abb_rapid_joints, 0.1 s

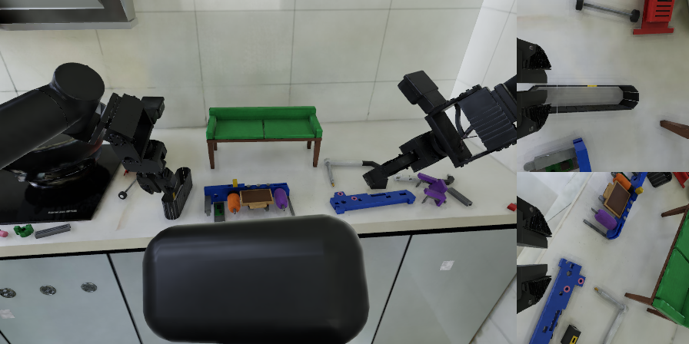R joints -109 -73 71 -103 -123 79 -22, 483 -279 172, 56 32 -77, 50 -87 0, 19. L joints -115 37 -103 -66 150 65 51, 593 208 84, 37 -5 -93, -16 -99 -1, 8. Camera -67 20 562, 83 -7 -55, -8 -100 0
T_ROB_R: MoveAbsJ [-108.9,-73.5,70.9,-103.4,-122.6,79.3,-22.3], vmax, fine, tool0;
T_ROB_R: g_MoveTo 19.5;
T_ROB_L: MoveAbsJ [-115.2,36.7,-103.1,-65.9,150.2,65.1,50.7], vmax, fine, tool0;
T_ROB_L: g_MoveTo 8.1;

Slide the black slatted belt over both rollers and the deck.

T_ROB_R: g_MoveTo 19.7;
T_ROB_L: MoveAbsJ [-114.0,36.2,-102.9,-65.2,148.3,64.6,49.1], vmax, fine, tool0;
T_ROB_L: g_MoveTo 9.3;
